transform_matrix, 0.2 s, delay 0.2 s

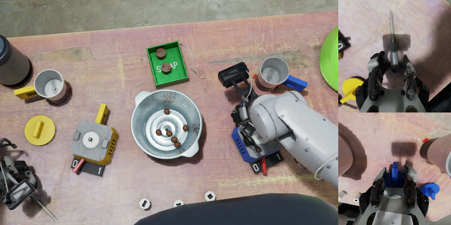R 415 -189 52, 29 10 -95, 34 -94 0, 44. L 262 396 16, -42 -34 -84, -61 79 -1, 45. Camera 194 27 1082, 22 -2 -98, -9 -100 0
right matrix: 0.893 0.342 0.294 0.415 0.326 -0.940 0.104 -0.189 0.311 0.003 -0.950 0.052; gripper: 0.044
left matrix: -0.673 -0.611 -0.418 0.262 -0.510 0.792 -0.336 0.396 0.536 -0.013 -0.844 0.016; gripper: 0.045

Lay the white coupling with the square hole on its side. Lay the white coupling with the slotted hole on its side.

right matrix: 0.860 0.414 0.298 0.388 0.377 -0.910 0.174 -0.186 0.343 -0.037 -0.939 0.103
left matrix: -0.637 -0.666 -0.388 0.265 -0.548 0.745 -0.380 0.387 0.542 -0.030 -0.840 0.061; gripper: 0.046
